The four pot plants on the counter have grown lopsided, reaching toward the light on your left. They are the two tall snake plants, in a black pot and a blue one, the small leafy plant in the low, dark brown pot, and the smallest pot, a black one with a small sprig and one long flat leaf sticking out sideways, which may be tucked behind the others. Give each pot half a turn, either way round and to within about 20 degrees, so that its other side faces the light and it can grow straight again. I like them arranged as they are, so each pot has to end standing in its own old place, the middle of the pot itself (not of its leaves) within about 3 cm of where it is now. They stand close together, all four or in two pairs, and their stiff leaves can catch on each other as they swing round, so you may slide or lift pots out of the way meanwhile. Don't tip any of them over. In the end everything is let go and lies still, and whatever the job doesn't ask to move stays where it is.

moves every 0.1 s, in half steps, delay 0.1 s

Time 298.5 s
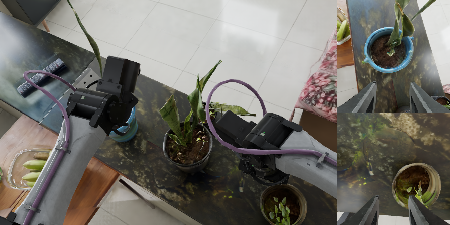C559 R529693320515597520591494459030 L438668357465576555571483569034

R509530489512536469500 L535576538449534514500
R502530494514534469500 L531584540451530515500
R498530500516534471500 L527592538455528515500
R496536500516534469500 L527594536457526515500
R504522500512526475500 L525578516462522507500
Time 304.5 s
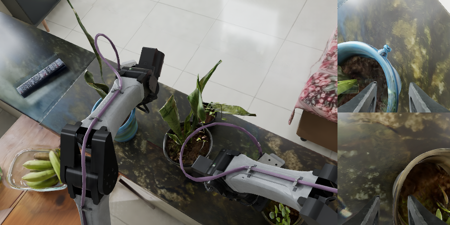C559 R531723316548586517566477429027 L437707388452578539584529545031

R508506505 L491532491490502501500
R508506503 L491530491490500501500
R508504503 L493528492492500501500
R506502504500500500494 L498520494494500500492
R504500504500500500494 L502510496496502498492
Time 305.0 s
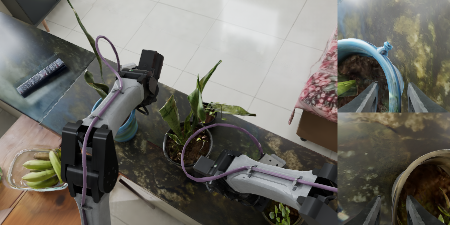C559 R531724316548586517566476429026 L436710387451579537584531544030

hold
hold
hold
hold
R500498500500500500480 L500496500502500500477
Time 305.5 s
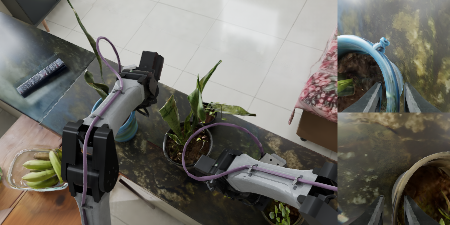C559 R532725316548586517566476429021 L436712386452580536585532543022

R500498500500500500480 L500496500502500500477
R500498500500500500492 L502498500502498500486
R502496500500500500493 L502498498500500502487
R502496500500500498493 L502498498500500502488
L502498498500500502488
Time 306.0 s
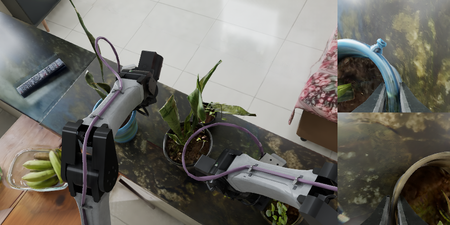C559 R532725316548586517567477429008 L436712387452580536585531543012

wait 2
L498498498
L498498498
L498498498
L498498498
L496498498
L496498498
L498498498
L498498498
L498498498
L498498498
L496498498
L496498498
L498498498
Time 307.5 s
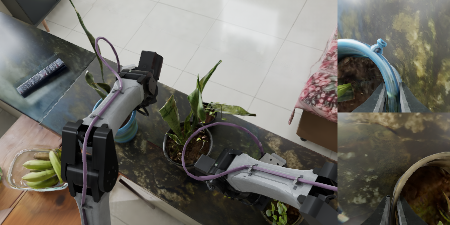C559 R532724316549586517566476429008 L436712387452580536585531544012

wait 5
R488488505500484500493 L508496493500514500490
R477476510500468500493 L515496487500528500490
R465476514500454500493 L523496482500540500490
R459480517502446502494 L527498480496548500490
R451484517502442506494 L531498480496552498490
